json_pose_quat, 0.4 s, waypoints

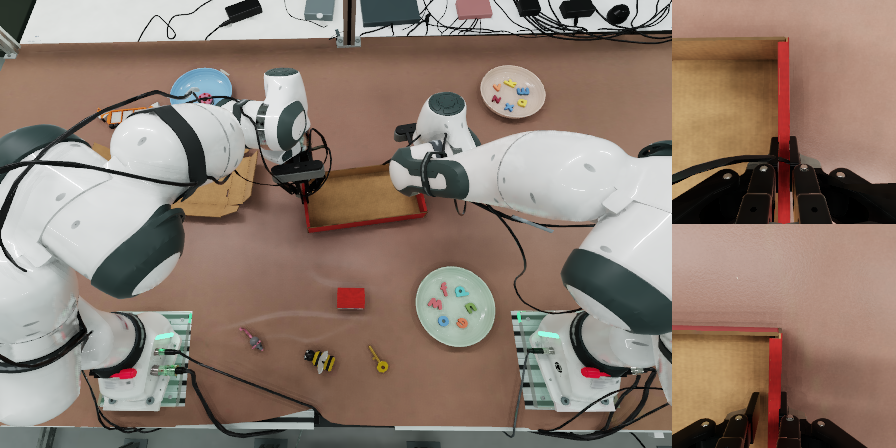R 425 -186 23, 1 -1 -100, 16 -99 1, 20. L 373 129 48, -42 -5 -91, -13 99 1, 10. Camera -12 26 938, 33 2 -94, -1 -100 -2
{"right": {"position": [0.425, -0.186, 0.023], "rotation": [0.006, 0.997, 0.079, 0.002], "gripper": 0.020}, "left": {"position": [0.373, 0.129, 0.048], "rotation": [0.218, 0.067, -0.974, 0.009], "gripper": 0.010}}

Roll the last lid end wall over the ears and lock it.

{"right": {"position": [0.425, -0.186, 0.022], "rotation": [0.005, 0.997, 0.077, 0.002], "gripper": 0.000}, "left": {"position": [0.373, 0.128, 0.048], "rotation": [0.218, 0.068, -0.974, 0.008], "gripper": 0.000}}
